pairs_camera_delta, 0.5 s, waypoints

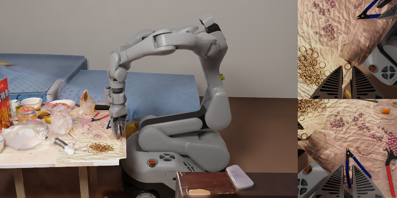R -201 128 1913, -14 97 19, -74 -23 64, 25. L -159 187 1736, 0 94 35, 74 -23 63, 28. Base. Camera 809, 0 -94 -34

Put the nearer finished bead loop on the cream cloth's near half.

R: position x=+5 y=-72 z=+47 rotation rx=+0.1 ry=-0.3 rz=-0.1 grip=+1 | L: position x=-98 y=-2 z=-70 rotation rx=+5.6 ry=-19.4 rz=+3.0 grip=-1 | base forward=+0 left=+0 turn_left=+0.0
